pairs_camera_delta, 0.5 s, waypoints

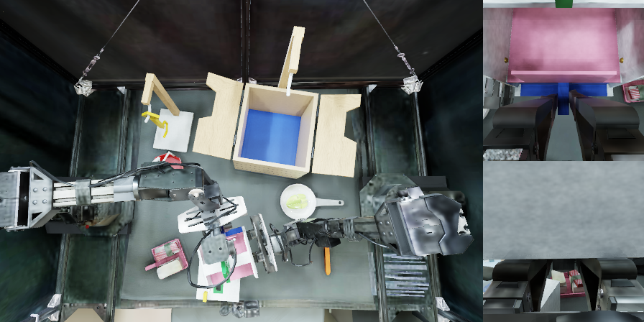R -31 243 670, -95 24 -19, -28 -95 17, 22. L -50 173 638, 15 63 76, -96 28 -4, 11. Camera 881, -2 -17 -98

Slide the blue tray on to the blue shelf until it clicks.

R: position x=+0 y=-1 z=+0 rotation rx=+0.0 ry=+0.2 rz=+0.4 grip=-22 | L: position x=+5 y=+19 z=-2 rotation rx=-0.3 ry=+0.1 rz=+0.4 grip=-11
